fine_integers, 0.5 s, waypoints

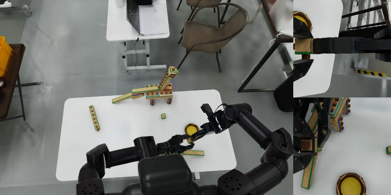R 340 -255 208, -13 46 -88, 23 -85 -48, 31. L 330 -237 180, 24 -84 -48, -96 -27 -1, 43. Camera 7 38 1464, 45 -2 -89, -7 -100 -1
34047,-25544,20765,-26219,-3575,945,3083,32977,-23689,18036,18187,-13817,10797,4264

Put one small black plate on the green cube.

33564,-24798,19218,-26049,-3590,1122,0,32947,-23778,18228,18115,-13781,10843,0
